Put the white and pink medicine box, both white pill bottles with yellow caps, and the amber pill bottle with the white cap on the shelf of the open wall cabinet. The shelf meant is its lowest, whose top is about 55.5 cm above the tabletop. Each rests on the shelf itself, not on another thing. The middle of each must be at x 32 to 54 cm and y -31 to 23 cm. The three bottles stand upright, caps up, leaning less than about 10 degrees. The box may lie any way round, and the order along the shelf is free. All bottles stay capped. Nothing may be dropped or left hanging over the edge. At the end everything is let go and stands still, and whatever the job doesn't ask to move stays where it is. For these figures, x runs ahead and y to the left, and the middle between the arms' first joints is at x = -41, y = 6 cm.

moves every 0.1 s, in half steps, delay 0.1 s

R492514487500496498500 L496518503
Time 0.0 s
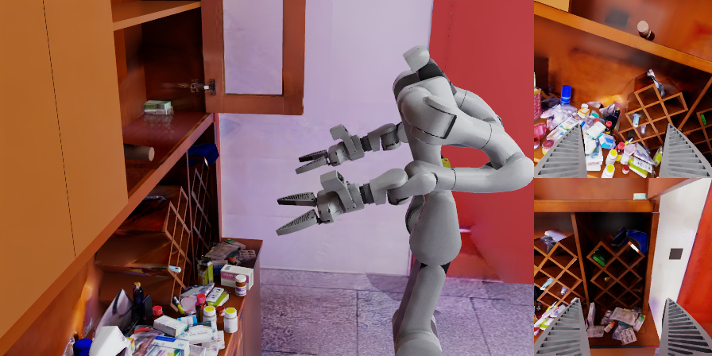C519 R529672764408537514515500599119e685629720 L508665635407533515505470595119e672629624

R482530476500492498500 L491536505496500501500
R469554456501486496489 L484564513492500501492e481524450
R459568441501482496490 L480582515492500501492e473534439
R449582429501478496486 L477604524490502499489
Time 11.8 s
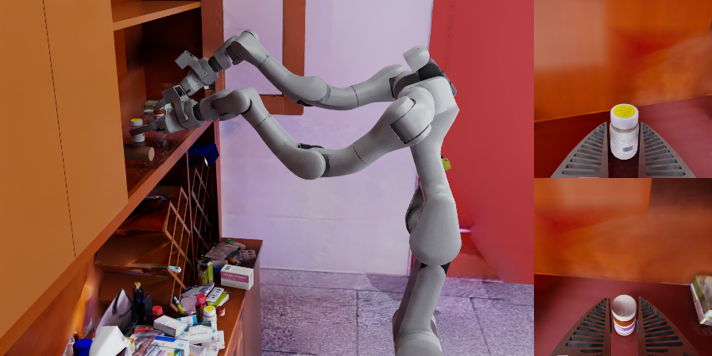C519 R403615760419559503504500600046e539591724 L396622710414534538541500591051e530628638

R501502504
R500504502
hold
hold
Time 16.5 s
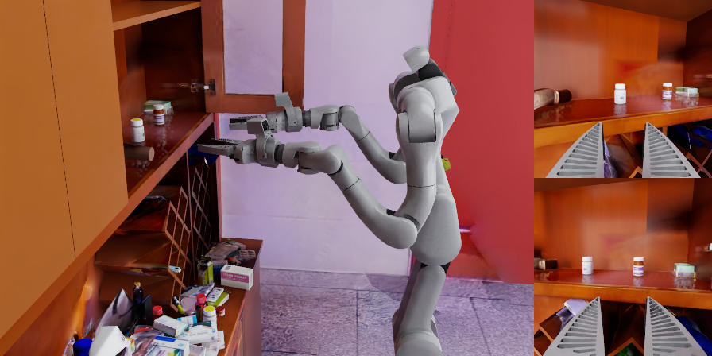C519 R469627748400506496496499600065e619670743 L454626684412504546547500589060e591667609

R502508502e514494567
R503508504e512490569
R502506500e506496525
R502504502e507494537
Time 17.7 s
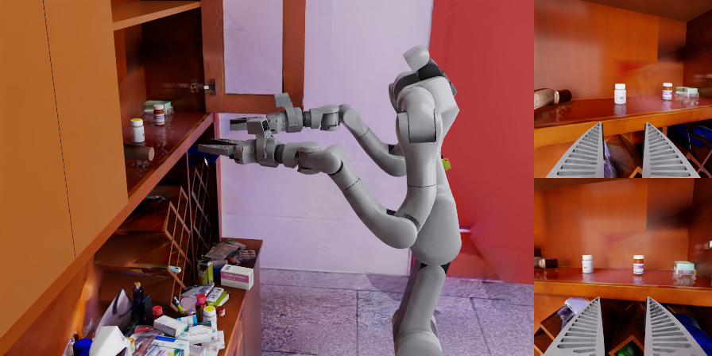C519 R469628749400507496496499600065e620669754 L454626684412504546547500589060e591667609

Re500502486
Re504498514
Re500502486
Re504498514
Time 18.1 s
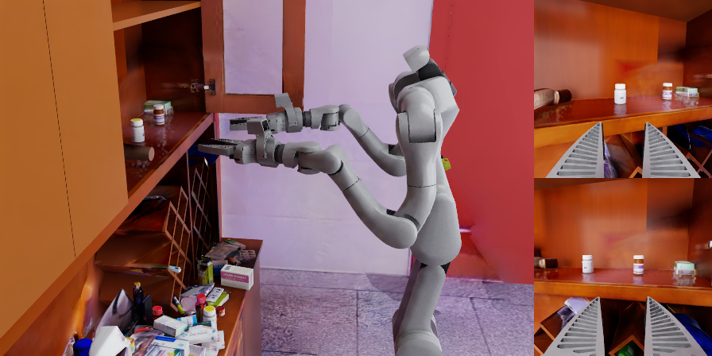C519 R469628749400507496496500600065e620669754 L454626684412504546547500589060e591667609

Re500502486
Re504498514
Re500502486
Re504498514
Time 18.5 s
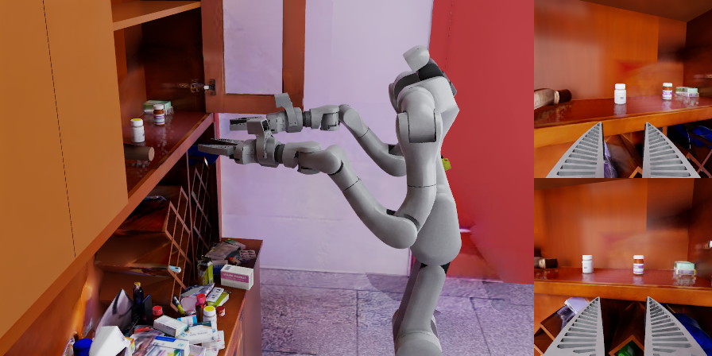C519 R469628749400507496496499600065e620669754 L454626684412504546547500589060e591667609

Re500502486
Re504498514
Re500502486
Re504498514
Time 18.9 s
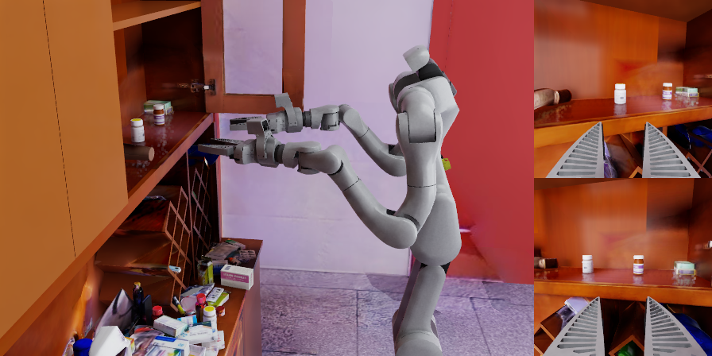C519 R469628749400507496496500600065e620669754 L454626684412504546547500589060e591667609

Re500502486
Re504498514
Re500502488
Re504498514
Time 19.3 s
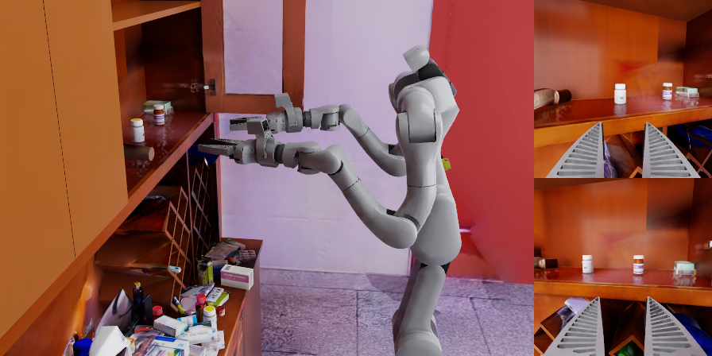C519 R469628749400507496496500600065e620669754 L454626684412504546547500589060e591667609

Re500502486
Re504498514
Re500502486
Re504498514
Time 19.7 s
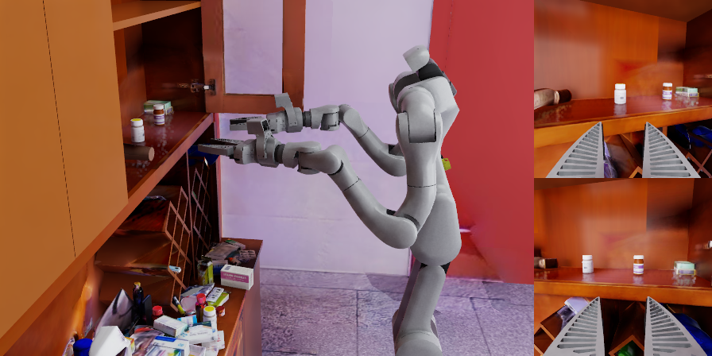C519 R469628749400507496496500600065e620669754 L454626684412504546547500589060e591667609

Re500502486
Re504498514
Re500502486
Re504498514
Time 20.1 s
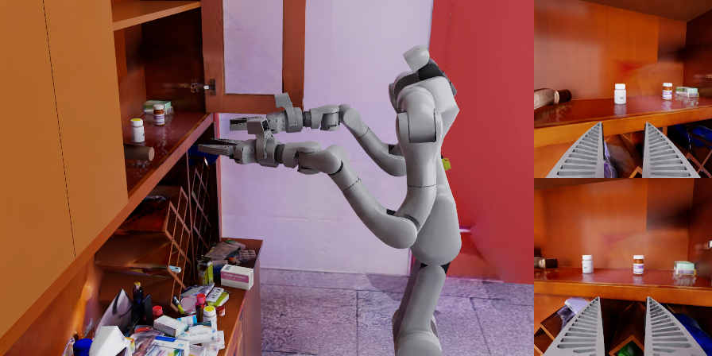C519 R469628749400507496496500600065e620669754 L454626684412504546547500589060e591667609

Re500502486
Re504498514
Re500502486
Re504498514
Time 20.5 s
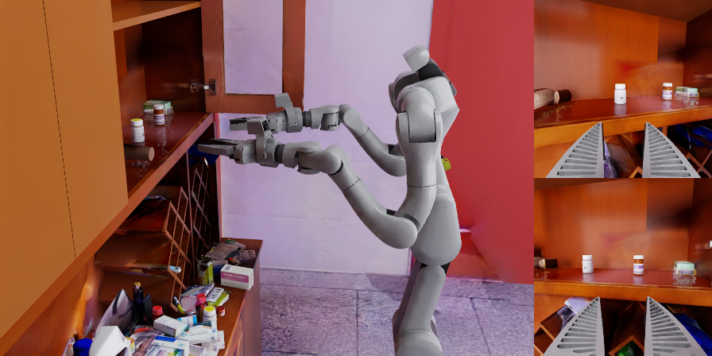C519 R469628749400507496496500600065e620669754 L454626684412504546547500589060e591667609

Re500502486
Re504498514
Re500502486
Re504498514
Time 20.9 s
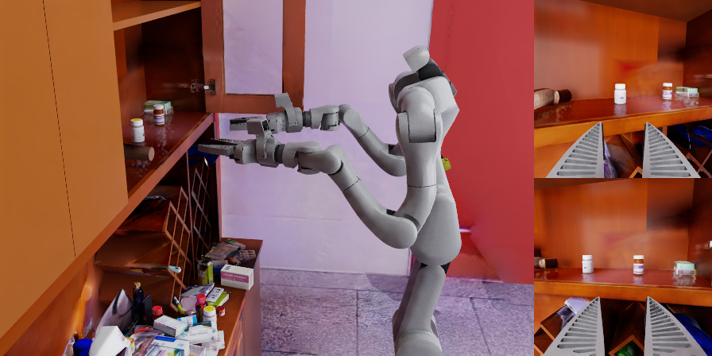C519 R469628749400507496496500600065e620669754 L454626684412504546547500589060e591667609

Re500502486
hold
hold
hold
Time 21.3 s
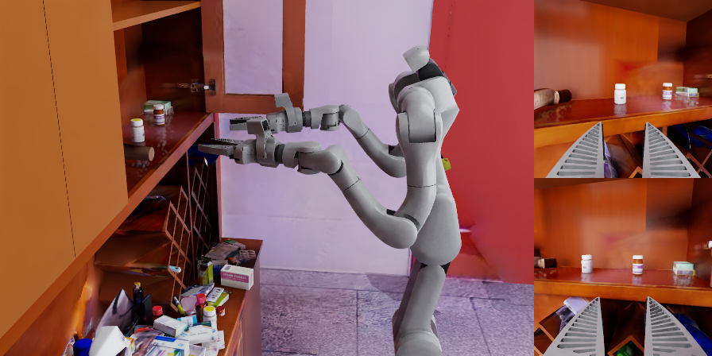C519 R469628749400507496496500600065e620670752 L454626684412504546547500589060e591667609

hold
hold
hold
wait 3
R505520491500500498500 L501518494
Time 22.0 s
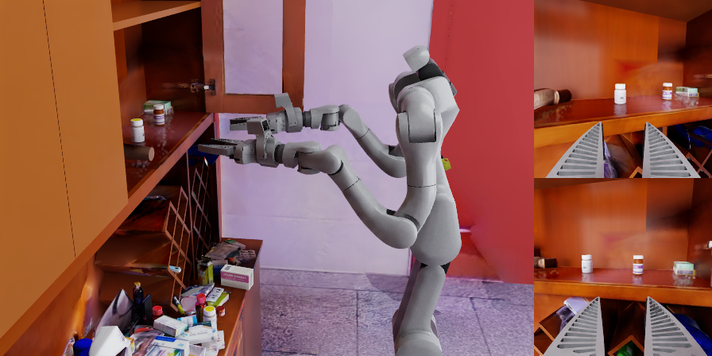C519 R469628749400507496496500600065e621670751 L454626684412504546547500589060e592667609

R510540484499502494500 L502536488500498498500
R521574475498506488500 L505570477497494492500
R526596470498510486500 L505590467495492491500
R533616461499510482500 L506614461494490489500
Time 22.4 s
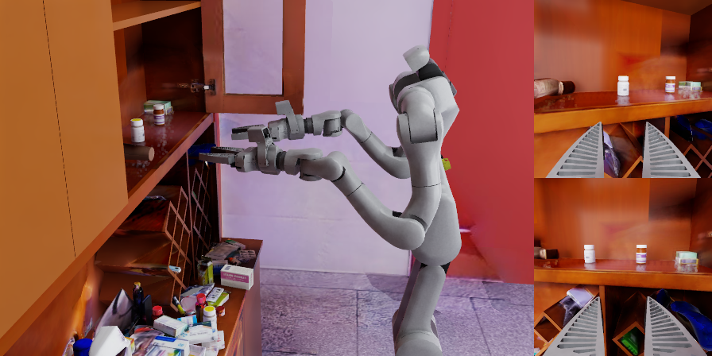C519 R471638744401512498498500600065e626670749 L455634681411506545545500590060e597667608

R536632458499510480500 L507628454494490489500
R538636456499512480506 L509636452494490487500
R538638458499512480506 L509636450494490487500
R537638460497512478506 L511634454494488487495
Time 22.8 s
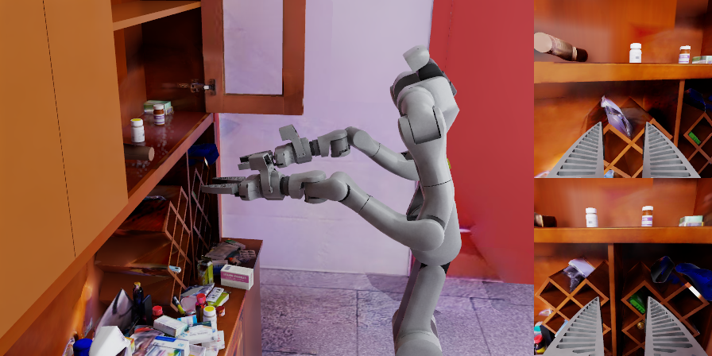C519 R478663734403525505505500600068e638668743 L456658672409515538539500592060e608666605

R535638463497512478500 L511634454494488487495
R531638463500510484500 L515634461496490486500
R529640465501508490500 L517634463496490488500
R530644469499506492500 L521634465496492488500
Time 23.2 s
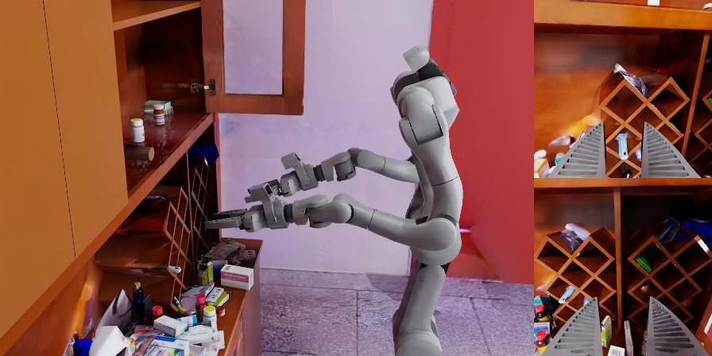C519 R485693724408537511512500599072e645666736 L458687662408525529530500595055e616665605

R530644473499506494500 L524634468497496490500
R529644476499506496506 L524632468497496490500
R527644476499506496506 L526632470497496490500
R523644476499506496506 L526630472497496490500
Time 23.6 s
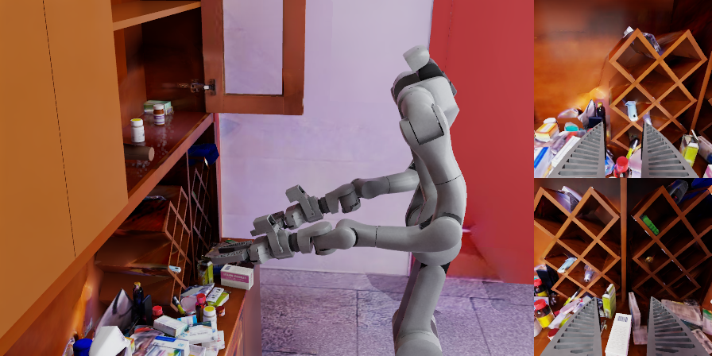C519 R490718719409540513515501599076e647665732 L462710656409531526527500596055e619665605

R519638477 L526630474497496492500
R517620479500504498500 L521612479497496492495
R514604482 L518594487499498494495
R508574487500504498500 L511564492499498496500
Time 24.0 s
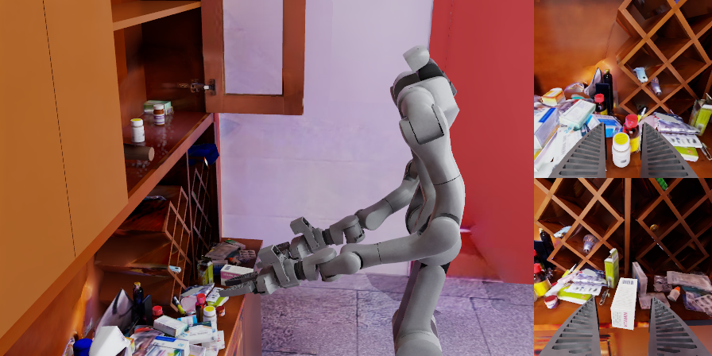C519 R494744713410542515517501599079e641666727 L467735650410537522524500597052e618665606

R505550493 L508546497
R500522498 L503520504
R498506502 L499506506
R498498502 L499498508
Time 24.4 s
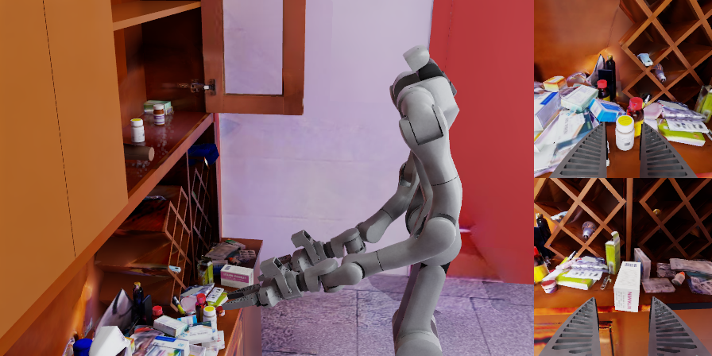C519 R495753712411543516518501598079e636666724 L469743648410539521523500597050e616666607

L499500508
R501498504 L499500508
R501498504 L499500508
L501498504
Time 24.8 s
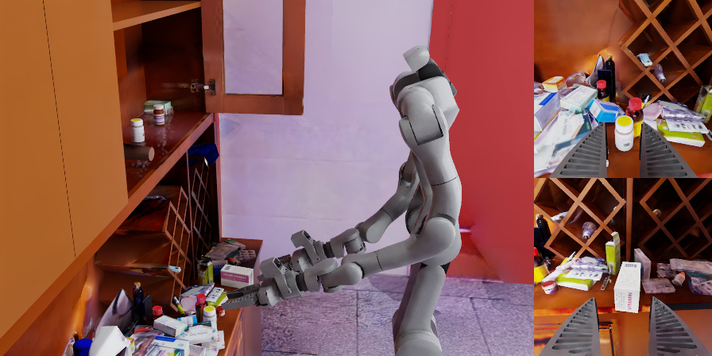C519 R495753712411543516518501598079e635666723 L468743649410539521523500597050e615666607

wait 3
R490508503500504500500 L488512504
R479516507500506500500 L475526508
R465518507500508500500 L465530507
R457518512500510500500 L463526507
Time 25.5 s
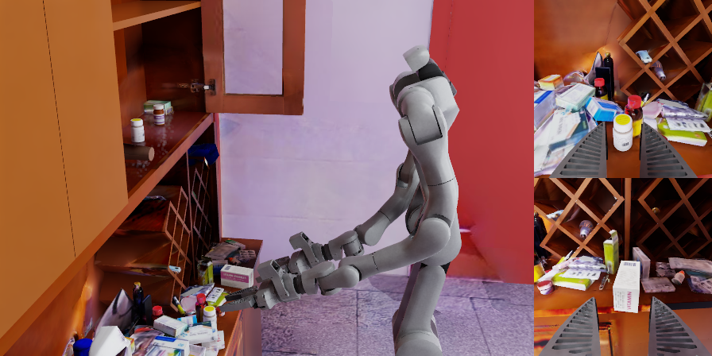C519 R493756712411543519521500598079e631666722 L466746650410539522524500597050e611667608

R457514510498506500500 L467520507
R459510510 L471514506
R461510510 L473510506
R461510510 L475510506
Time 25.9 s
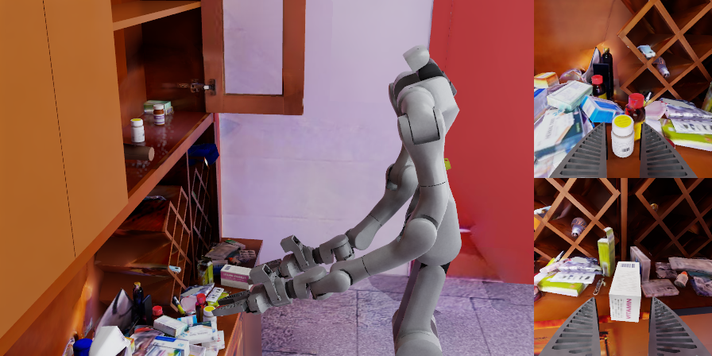C519 R485759715412543521524500597079e621667719 L460751652410539522524500597050e603668611

R461508510 L475510506
R463508509 L474510504
R469506507 L475508506
R473506506 L477508505
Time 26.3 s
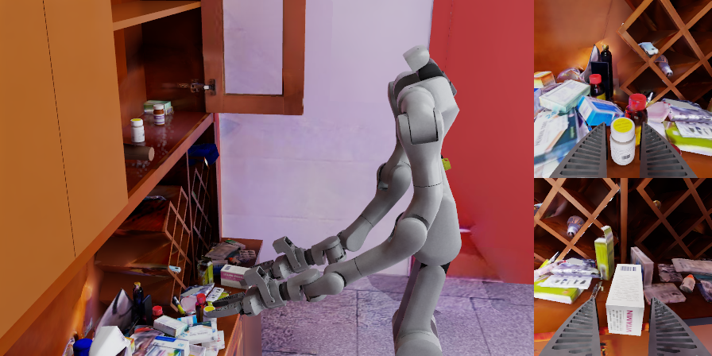C519 R479761716412542521524500597079e613666718 L455753653410539522524500597050e597668612

R484502502500502500465 L484504502500500500475
R492500501500502500465 L494500501500500500475
R498500500498500500482 L498500500500500500488
R498500502498500500490 L500502500500500500489
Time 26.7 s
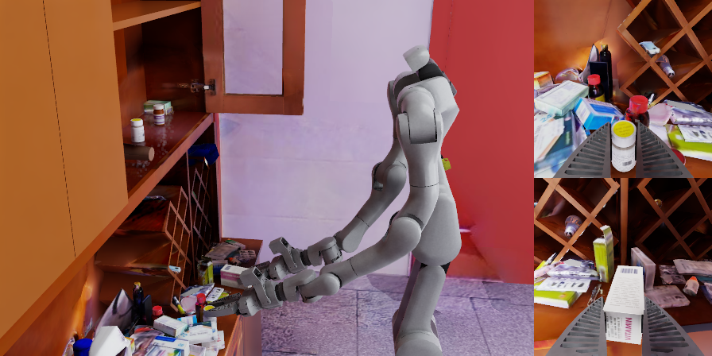C519 R477761716412542522524500597056e610666717 L453753653410538522524500597036e594668613

R500502502500500500490 L500500500500500500489
R502504502500500500490
R500486502 L502486500
R500470500 L502472498
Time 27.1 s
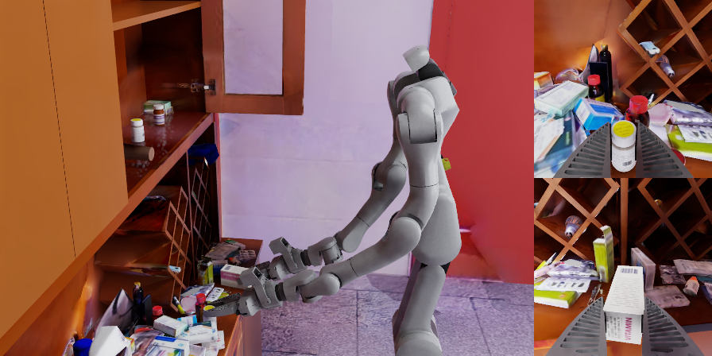C519 R477760716412542521524500597056e611666717 L453753653410538522524500597036e595668613

R508460501 L505458495
R510454501e555510528 L507452491
R510450501e551508529 L506448489
R509450505 L504448487
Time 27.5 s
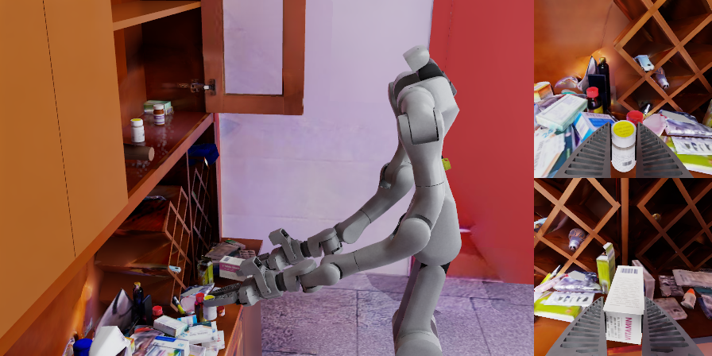C519 R476751716412541521524501597056e619667721 L454743655410538523525500597036e601668611

R508474503 L503470490
R508496499 L503492490
R506506499 L503504490
R504502497 L501502490
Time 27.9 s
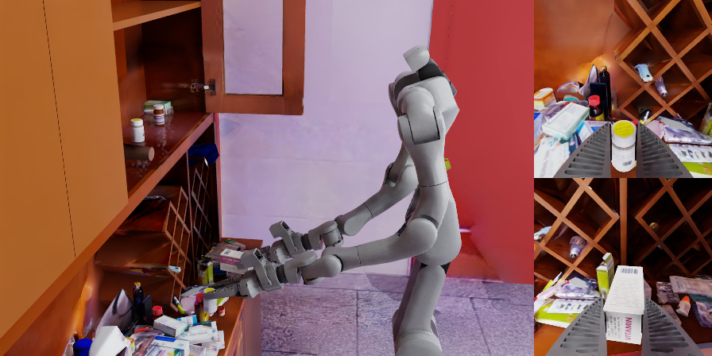C519 R477746717412542521524501597055e623668723 L454738654410538523525500597036e604668610

R504502497 L499502490
L499502490
L499502494
L499502496
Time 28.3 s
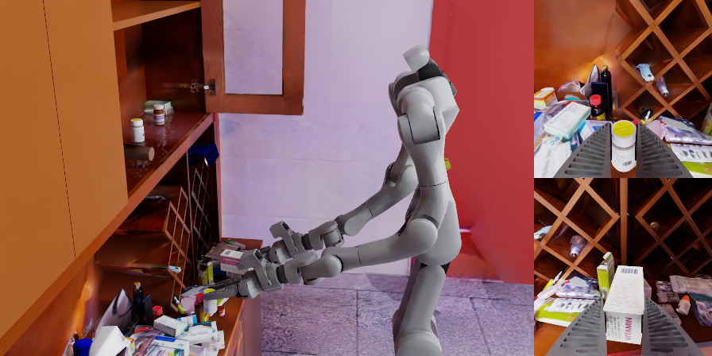C519 R477746716412542521524501597055e624668724 L454738653410538522524500597036e605668609

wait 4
R499480504500496500490 L503480504500502500490
R497460508500492502490 L503458508500504502490
R498430514499484504490 L506424515503508506490
R499412520499478506490 L509404521503510506490
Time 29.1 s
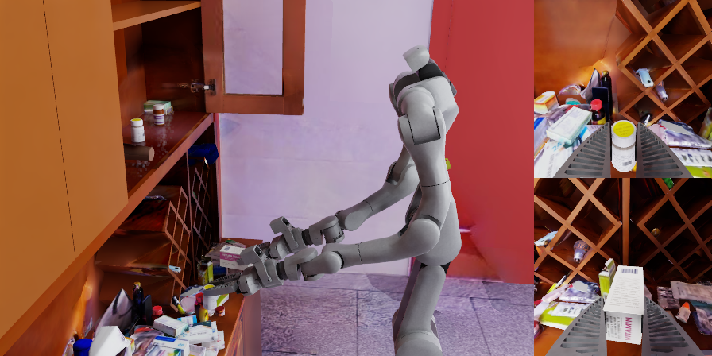C519 R477740717410541518520501598055e627668727 L454733654410537523525500597036e606667608

R498388525501472508490 L512382525501514508490
R498376527501470508490 L512368529503516508490
R498366529501468508490 L512362527503514508490
R498366525501468508490 L512360529501514510490
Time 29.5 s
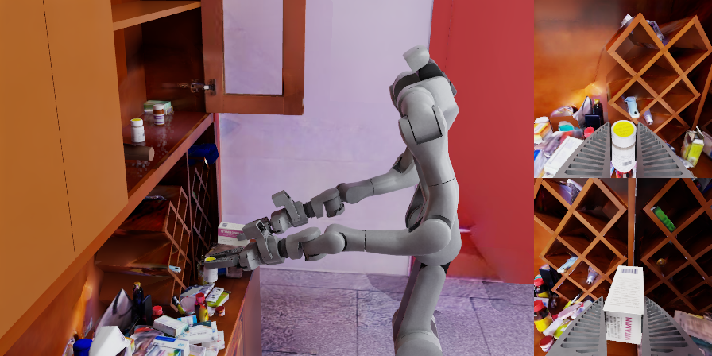C519 R476717722407536500501502600055e636668744 L456709658411533532533499594036e611665603

R497366521501468508490 L510360529501516510490
R497366519501468508490 L510360527503514508490
R496364517501472510490 L505358523504510512490
R496364515502476512490 L503354524506508515490
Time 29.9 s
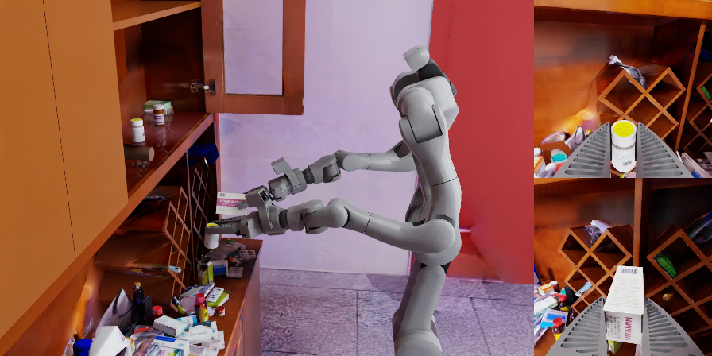C519 R474690727407531480480501598055e637665762 L458682662412527540541500591036e612663598

R496364513498486514490 L501354520509506517490
R496364511497496519490 L501354518509504517490
R495362507495502519490e491506491 L499354518509502517490
R493362509495502519490e484510486 L496352517509502517490
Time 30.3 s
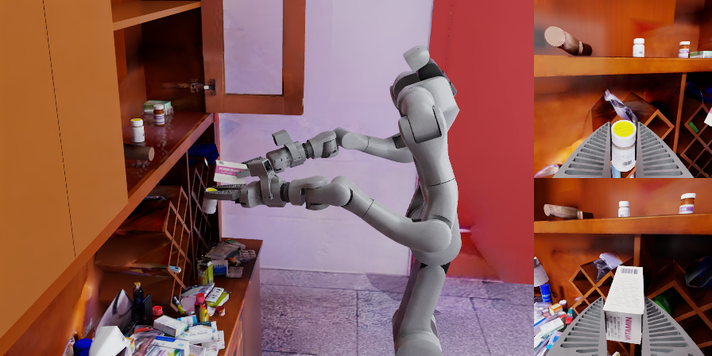C519 R473659730405519474473499596055e634663770 L458651666411514544544500590036e608664598

R490358512493502521490 L492350513509502519490
R487356510493502523490 L488350514507502519490
R469360509494504525490 L469356521509502521490
R451360513492504527490 L451360525511502523490e406506536
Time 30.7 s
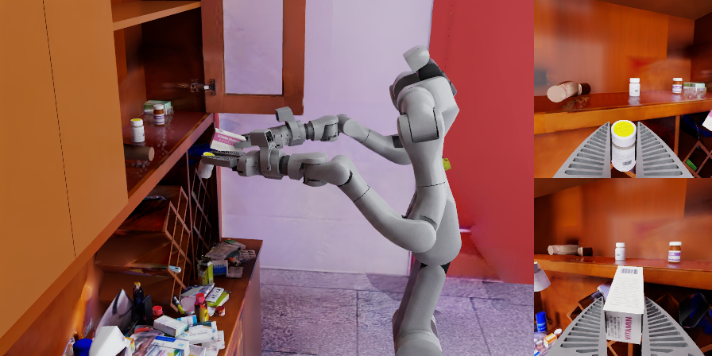C519 R471636732403506475475499597055e628664768 L456627668411503545545500589036e598665601

R427382511496506511490 L428392531503498506490e357490545
R408402507499506496490 L410414531495494491490
R393424504504508485490 L395434532491492483490
R385438503503508481490 L388448535493494483490
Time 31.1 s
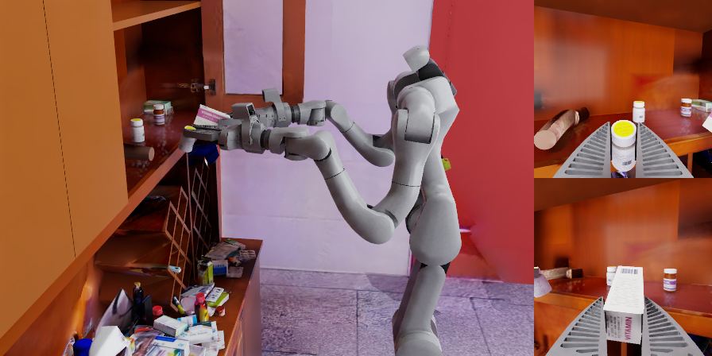C519 R454618735402506480480501598055e599663765 L438609674410506542542500591036e568659610

R381456499503508481490 L384468535493494483490
R378468498503506481490 L384480533492494485490
R380480493503506479490 L384490533491494483490
R380480495503506481490 L383492531491492483490
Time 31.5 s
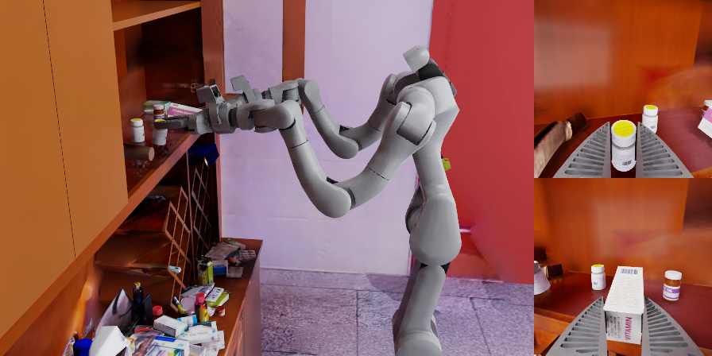C519 R433617735403521485485500599055e570652759 L418608680410519539539499592036e545646618

R390482494502506484490e402400490 L391490530494492485490
R397484501502506484490e417400498 L401488531494494487490e433398524
R426482507502506488490 L427488523495496491490e450414515
R454480503501506490490 L449488512495496493490
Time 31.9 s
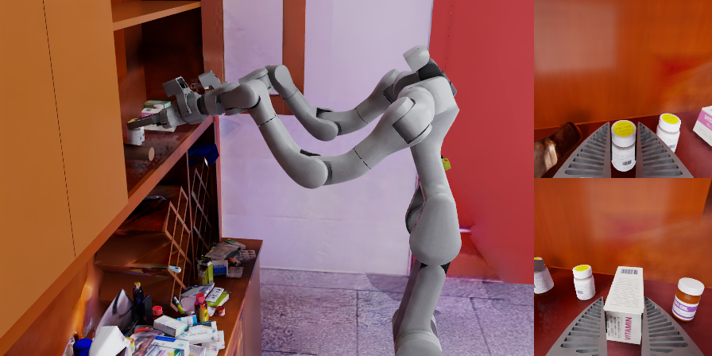C519 R413618734407535490489500599055e552635756 L397610686411532533535499594036e530628625

R469494496501502494490 L465496509497498494490
R473500496e486472516 L473500512
R475506498500500498490e491478524 L477508509498500498490
R477506511499502496490 L479514509497500496490
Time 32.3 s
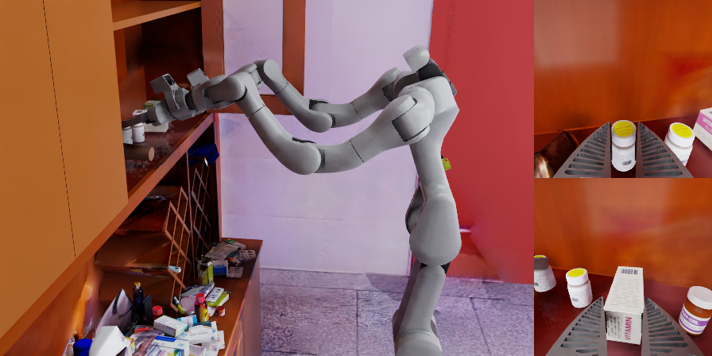C519 R406620733409540491490499599055e547627755 L390612687412537531533500594036e526619627

R481508507 L483514509497500496490
R486510498497500496490 L487514508497500496490
R490504499 L493506507
R496498499e497492507 L497500507e499492492
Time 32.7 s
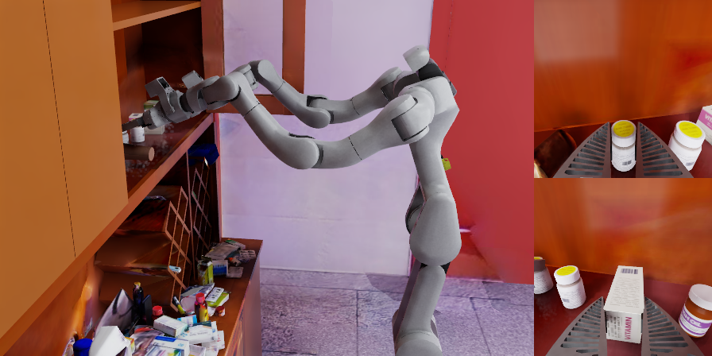C519 R404622734410542492491500600055e546625756 L388615688413539531533500594036e525616627

Re499496508 L499500504e499496492
hold
hold
hold
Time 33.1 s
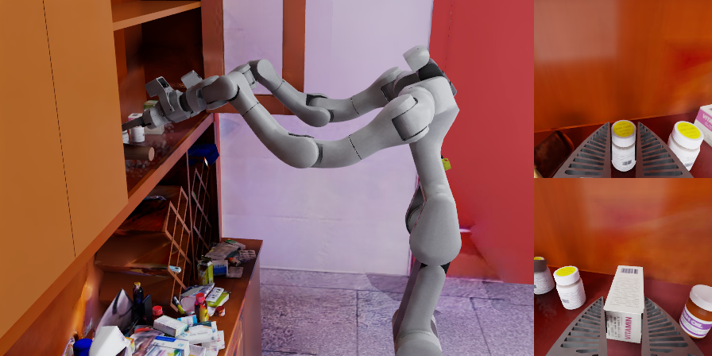C519 R403622734410542492491500600055e546624756 L387615688413539531533500594036e524615627

hold
hold
hold
R500500498500498500522 L500500502500500500522
R500500498500498500522 L500500502500500500522
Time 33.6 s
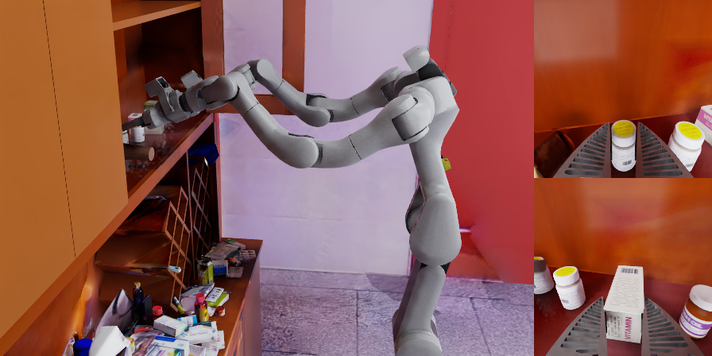C519 R403622734410543492491500600057e546624757 L387615688413539531533500594038e524615627

R500498500500500500516 L500500502500500500516
hold
hold
hold
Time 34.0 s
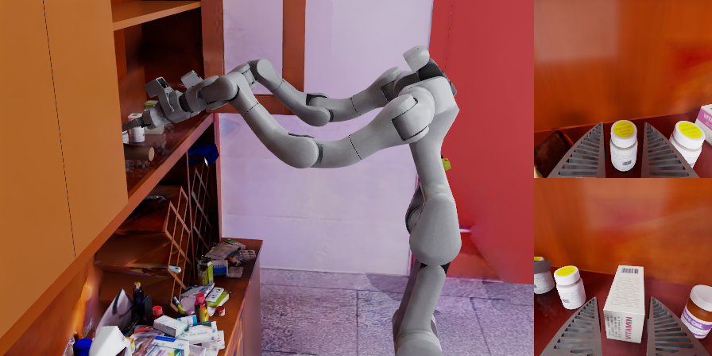C519 R403622734410543491490500600074e546625757 L387615688413540531533500594056e525616626

hold
R514496502501500506500 L517496493501500508500
R531492504499500510500 L536494487504500514500
R553496506498500514500 L561500475506500515500
R570496508499500518500 L577502471507500517500
R584498506499500520500 L595508470507500517500
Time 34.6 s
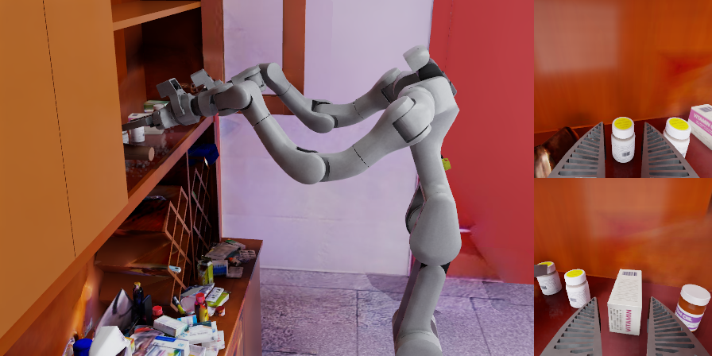C519 R410618734406534491490500600074e552633760 L396611686410529532533501594056e531628623

R590500505497500523500e592582547 L607512470507500517500
R600500504497500523500e604580547 L619514470507502517500
R608498508499502522500 L627514467507502517500e610592450
R597502502499502520500 L613512471506500515500
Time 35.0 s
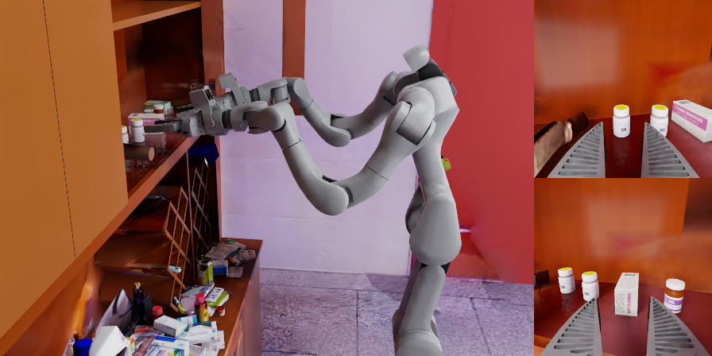C519 R429614734402517490490500599074e569648768 L417611680407515533534501594056e547648617

R581506502498500516500 L597512474504500514500
R559506503499500510500 L570508482503500510500
R543506502501500508500 L551506487503500506500
R522504501 L525504494
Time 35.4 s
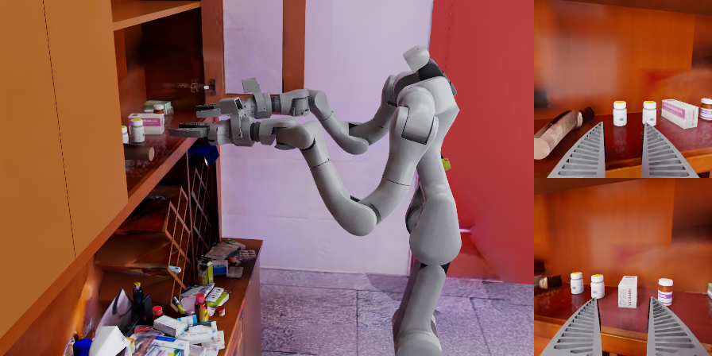C519 R443613735401506490490500600074e585656772 L434612676406506533533501594056e563658611

R508504501 L510502497e508500487
Le500496488
hold
hold
